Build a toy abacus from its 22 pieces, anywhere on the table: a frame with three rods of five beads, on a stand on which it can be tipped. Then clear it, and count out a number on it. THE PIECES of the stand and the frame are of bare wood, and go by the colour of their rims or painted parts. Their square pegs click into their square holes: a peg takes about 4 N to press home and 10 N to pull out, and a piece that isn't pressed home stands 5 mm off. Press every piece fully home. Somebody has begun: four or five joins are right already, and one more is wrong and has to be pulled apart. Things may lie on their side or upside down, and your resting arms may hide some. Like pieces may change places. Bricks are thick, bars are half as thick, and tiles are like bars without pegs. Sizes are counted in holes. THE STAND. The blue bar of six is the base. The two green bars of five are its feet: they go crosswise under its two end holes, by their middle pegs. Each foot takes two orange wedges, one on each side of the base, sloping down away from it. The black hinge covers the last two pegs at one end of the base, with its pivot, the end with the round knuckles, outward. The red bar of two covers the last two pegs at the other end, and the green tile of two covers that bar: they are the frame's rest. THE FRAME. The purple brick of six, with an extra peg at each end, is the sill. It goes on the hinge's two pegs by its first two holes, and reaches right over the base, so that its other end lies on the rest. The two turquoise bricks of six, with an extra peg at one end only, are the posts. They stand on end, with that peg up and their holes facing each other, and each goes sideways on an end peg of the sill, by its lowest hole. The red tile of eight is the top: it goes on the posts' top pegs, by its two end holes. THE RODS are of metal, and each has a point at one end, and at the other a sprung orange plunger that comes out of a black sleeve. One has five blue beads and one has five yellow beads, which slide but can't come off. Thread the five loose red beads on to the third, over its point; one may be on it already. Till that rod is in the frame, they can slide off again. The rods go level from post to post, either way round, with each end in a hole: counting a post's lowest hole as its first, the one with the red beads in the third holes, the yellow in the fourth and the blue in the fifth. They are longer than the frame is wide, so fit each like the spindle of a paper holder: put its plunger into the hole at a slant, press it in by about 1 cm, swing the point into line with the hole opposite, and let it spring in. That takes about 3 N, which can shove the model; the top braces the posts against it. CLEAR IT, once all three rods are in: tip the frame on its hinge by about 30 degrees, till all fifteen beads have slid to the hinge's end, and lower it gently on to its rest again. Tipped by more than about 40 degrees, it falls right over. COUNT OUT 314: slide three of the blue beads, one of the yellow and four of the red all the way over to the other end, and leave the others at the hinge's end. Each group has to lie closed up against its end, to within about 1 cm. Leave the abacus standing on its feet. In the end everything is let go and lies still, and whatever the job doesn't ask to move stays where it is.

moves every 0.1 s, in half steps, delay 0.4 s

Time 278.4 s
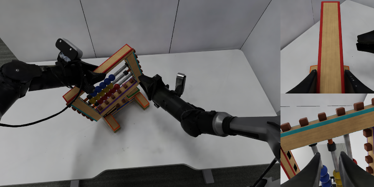C557 R498626343436512576507599491022 L466612339565554554564500423031

L466496471514498487490
L473496478511498492490
L481496485507498495490
L487496490
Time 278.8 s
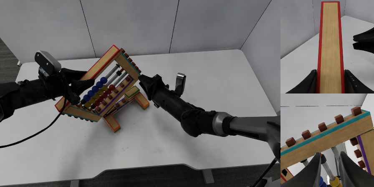C557 R498626343436512576507599491022 L459611333571540559564499423031

L491496492
L491496495
L493496496
L493496496
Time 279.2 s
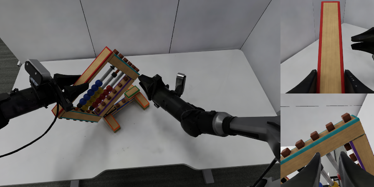C557 R498626343436512576507599491022 L455611330573533560564499423031

L493496496
L494496499
L496496500
L497496501
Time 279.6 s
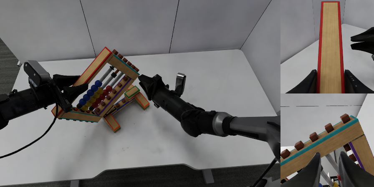C557 R498626343436512576507599491022 L455611330573532560564500423031

L497496501
L499496502
L499496502
L499496502
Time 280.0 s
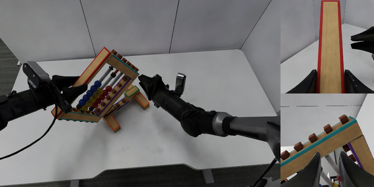C557 R498626343436512576507599491022 L455611330573532561564500423031

L499496502
L499496502
L499496502
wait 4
L505498507499500502490
L510498510497498505490
L521496519492498509490
L529496526488500514490
L538496535485500519490
L545498542481500521490
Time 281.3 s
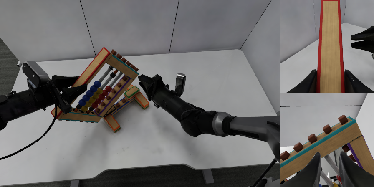C557 R498626343436512576507599491022 L455611330572533561565500424031

L550502546480500523490
L552504546479500525490
L553508541479502525490
L552512538480502523490
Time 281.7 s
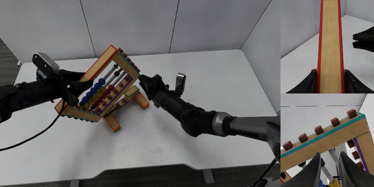C557 R498626343436512576507599491022 L459611333568544558565500424031

L546514533483502522490
L543514529484502521490
L536514525486502517490
L530512519488504514490
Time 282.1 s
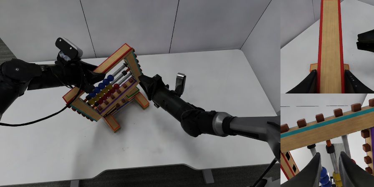C557 R498626343436512576507599491022 L467612340561560552565500424031

L524510514490504510490
L520508509493504508490
L518506505494504506490
L516506504494504506490
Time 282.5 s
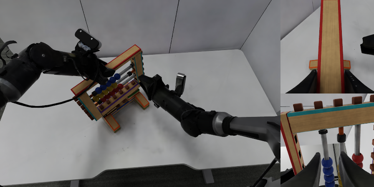C557 R498626343436512576507599491022 L473614345554570546565500424031

L512504502495504504490
L510504499
L508502498
L506502497
